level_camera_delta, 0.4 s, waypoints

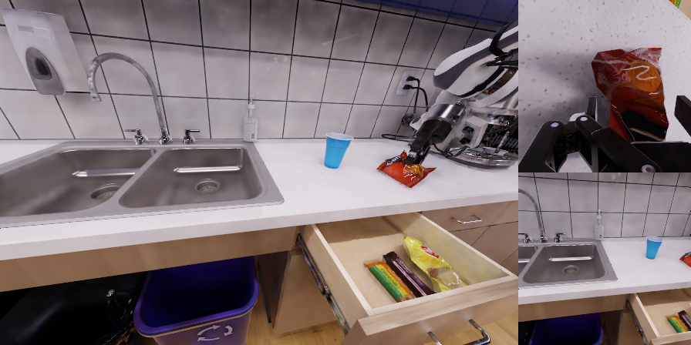R 520 214 503, -48 82 -32, -69 -58 -44, 75. Camera 441, 2 46 89, 100 -5 0

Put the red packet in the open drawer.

R498503502500500502501
